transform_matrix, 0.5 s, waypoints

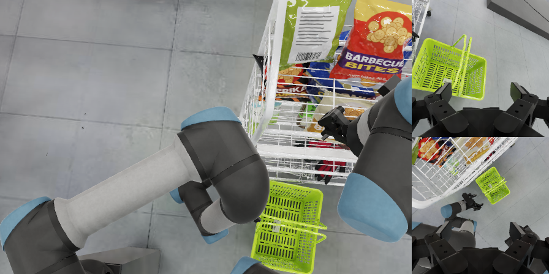R 325 -243 1186, -2 1 -100, -65 -76 0, 85. L 260 -172 527, -37 -60 -71, -88 -2 47, 85. Camera 164 -11 1911, 22 2 -97, 10 -99 0
right matrix: 0.757 -0.653 -0.021 0.325 -0.653 -0.757 0.014 -0.243 -0.025 0.004 -1.000 1.186; gripper: 0.085
left matrix: 0.298 -0.880 -0.369 0.260 -0.796 -0.016 -0.605 -0.172 0.526 0.474 -0.706 0.527; gripper: 0.085

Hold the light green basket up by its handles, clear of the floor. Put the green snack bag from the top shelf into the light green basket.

left matrix: -0.001 -0.992 -0.126 0.238 -0.714 0.089 -0.695 -0.316 0.700 0.089 -0.708 0.345
